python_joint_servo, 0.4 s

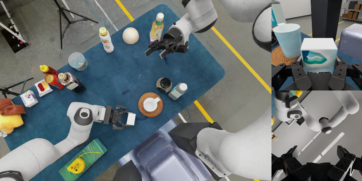R joints -40 48 14 -105 53 71 28, 472 -236 361, -18 97 15, -69 -23 69, 85. L joints 37 80 -39 -111 -1 125 94, 319 8 72, -65 -68 -35, -72 69 0, 60. Camera 276 -6 985, 17 -12 -98, -57 -82 0
right.servo_j([-0.698, 0.835, 0.249, -1.831, 0.926, 1.248, 0.491])
right.gripper.move(0.085)
left.servo_j([0.645, 1.395, -0.672, -1.944, -0.011, 2.184, 1.642])
left.gripper.move(0.060)

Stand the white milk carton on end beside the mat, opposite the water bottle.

left.servo_j([0.622, 1.458, -0.658, -1.874, -0.015, 2.180, 1.662])
left.gripper.move(0.021)
